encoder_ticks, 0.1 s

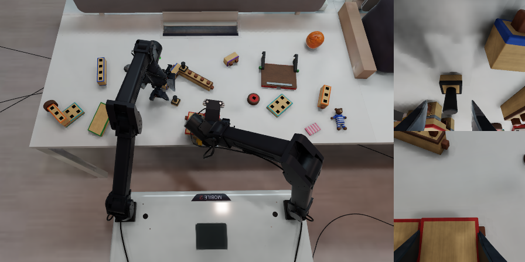R joints 55 112 76 -30 40 56, 338 -11 58, 68 -11 -73, -16 -99 0, 63. L joints -11 148 146 -92 21 -74, 455 156 54, -16 -34 -93, 91 -42 0, 50. Camera -42 57 907, 36 -1 -93, -1 -100 1
2679,3319,2910,1702,2498,2681,63,1926,3728,3710,1001,2289,1204,50

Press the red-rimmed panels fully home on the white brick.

2679,3319,2910,1702,2498,2681,27,1926,3728,3710,1001,2289,1204,50
